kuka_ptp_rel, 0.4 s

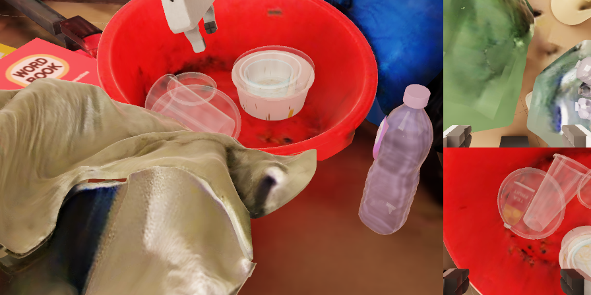R joints -31 50 16 -73 -15 97 8, 610 -697 267, -41 7 -91, 35 -91 -23, 78. L joints 1 -39 1 -158 -1 121 45, 337 454 464, 4 -2 -100, 2 -100 3, 77. Camera 153 -4 781, 38 -63 -68, -85 -53 1

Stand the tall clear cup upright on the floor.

R: PTP_REL {A1 0.27, A2 4.39, A3 0.63, A4 2.63, A5 -0.89, A6 9.35, A7 -7.23}
R: GRIP(77.6)
L: GRIP(78.0)
